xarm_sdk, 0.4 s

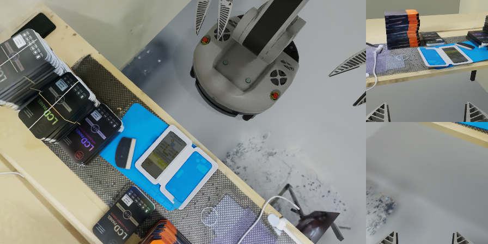R 375 -104 68, 51 26 -82, 47 -88 0, 59. L 326 284 179, 87 -24 -43, -26 -97 0, 82. Base. Camera 724 94 702, -13 -11 -99, -66 75 0
right.set_servo_cartesian([375.2, -104.1, 68.4, 179.8, -34.8, 28.0])
right.set_gripper_position(415)
left.set_servo_cartesian([325.9, 284.4, 179.4, 179.7, -64.8, -14.9])
left.set_gripper_position(582)
base.move(0.0, 0.0, 0.0)

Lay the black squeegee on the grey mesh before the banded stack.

right.set_servo_cartesian([373.7, -98.8, 66.2, 179.4, -34.7, 29.1])
right.set_gripper_position(423)
left.set_servo_cartesian([325.9, 284.4, 179.4, 179.7, -64.9, -14.9])
left.set_gripper_position(596)
